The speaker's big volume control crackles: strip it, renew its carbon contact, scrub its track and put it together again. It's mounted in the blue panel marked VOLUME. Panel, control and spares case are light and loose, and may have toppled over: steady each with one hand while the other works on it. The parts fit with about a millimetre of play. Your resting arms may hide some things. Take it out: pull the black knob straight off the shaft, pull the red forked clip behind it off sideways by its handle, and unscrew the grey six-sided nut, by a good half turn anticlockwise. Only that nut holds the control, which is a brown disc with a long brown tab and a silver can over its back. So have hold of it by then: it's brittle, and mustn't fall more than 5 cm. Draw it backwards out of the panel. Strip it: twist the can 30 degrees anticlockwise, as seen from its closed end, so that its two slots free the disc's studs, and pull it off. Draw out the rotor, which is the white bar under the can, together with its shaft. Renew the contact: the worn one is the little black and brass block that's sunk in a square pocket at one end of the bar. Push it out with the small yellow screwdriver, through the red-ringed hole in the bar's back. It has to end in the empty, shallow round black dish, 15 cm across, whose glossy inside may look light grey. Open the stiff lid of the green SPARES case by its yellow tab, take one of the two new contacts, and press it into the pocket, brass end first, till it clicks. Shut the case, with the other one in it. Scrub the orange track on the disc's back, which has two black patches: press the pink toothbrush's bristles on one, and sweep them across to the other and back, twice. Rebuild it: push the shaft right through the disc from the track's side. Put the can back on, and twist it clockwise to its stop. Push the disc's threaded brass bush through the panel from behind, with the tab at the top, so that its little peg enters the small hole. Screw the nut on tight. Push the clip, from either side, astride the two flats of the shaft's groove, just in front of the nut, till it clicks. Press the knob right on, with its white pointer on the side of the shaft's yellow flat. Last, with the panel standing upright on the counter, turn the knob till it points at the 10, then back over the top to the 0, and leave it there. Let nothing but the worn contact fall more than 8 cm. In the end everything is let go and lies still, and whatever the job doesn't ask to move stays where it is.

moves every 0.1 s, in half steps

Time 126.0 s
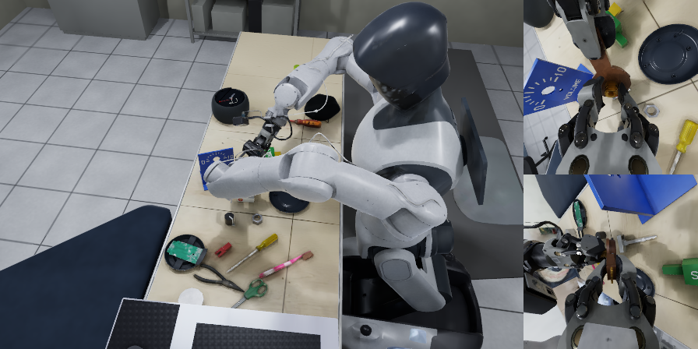C549 R494742474451573452526565572015e576697568 L490751465525572565578524442023e530658390

L500500500500500500477
L499500501
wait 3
R501500501500500500526
R500500500500500500526
R500500500500500500521
R500500500500500500505
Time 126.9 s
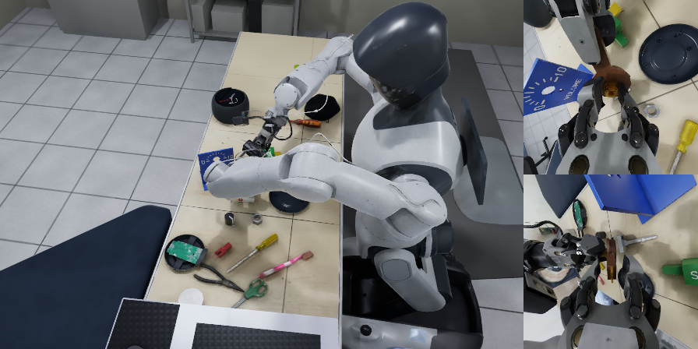C549 R494742474451573452526565572040e576697568 L489751465525572565578524442023e531658389

hold
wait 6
R510486510 L529502487497500500490
R521472519 L556502475
R516474520 L549498479
R514478517 L545498471496496498490
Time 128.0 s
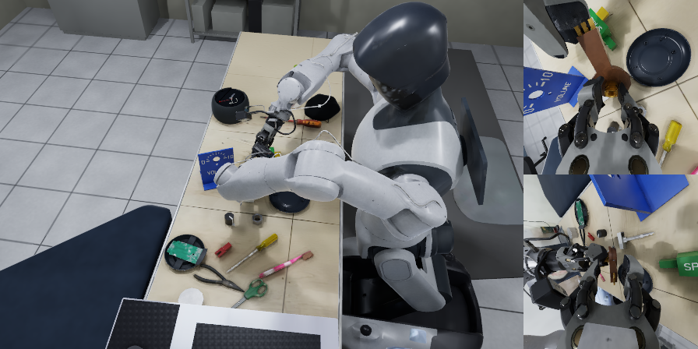C549 R497738477451573452526565572040e580695570 L498752461525573563578523442023e533653386

R518478519e522476512 L552500462494496500490
R519472520e527472513 L561500456493498498490e524470450
R510484516 L549500447490496498490e524474447
R501496507 L541498442489496500490
L534502434487496501490
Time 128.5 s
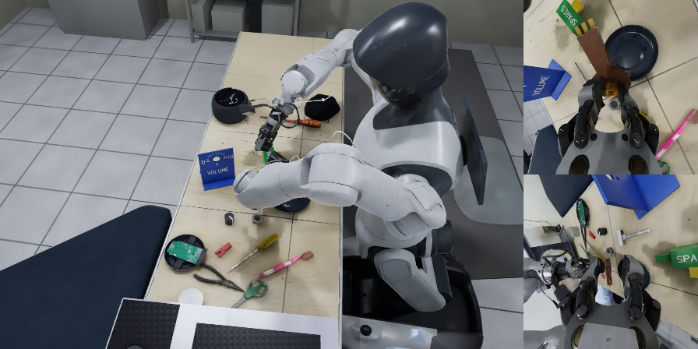C549 R499734480450573452526565572040e584691572 L510753448524579557579518442023e540645376

L519502459493496501490
Re501480499 L514502456493496501490
Re501478499 L516502441490496501490
L519504427486494500490e527484455
L514502456492496500490e518494466
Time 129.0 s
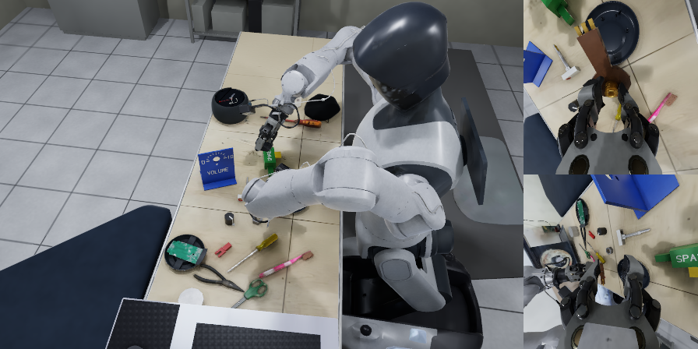C549 R500734480451573452526565572040e584689572 L515754435521584550581513443023e545640370

L511502459493496501490
L511504439487494501490
Re500484497 L515504425484492501490
Re500480497 L508502456493496501490
L508502456493496501490e518496472
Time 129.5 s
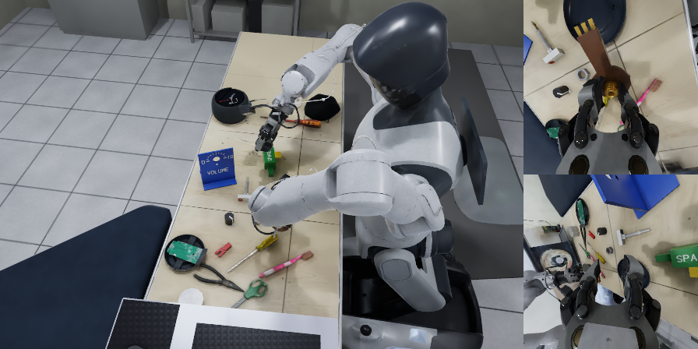C549 R500734480451573452526565572040e584687571 L517754422518589542583509445023e551637365

L510504438487494501490
L513506427484494501490
L508502456493496501490
L507502455493494501490e519498476
Re500484497 L507504438489494503490
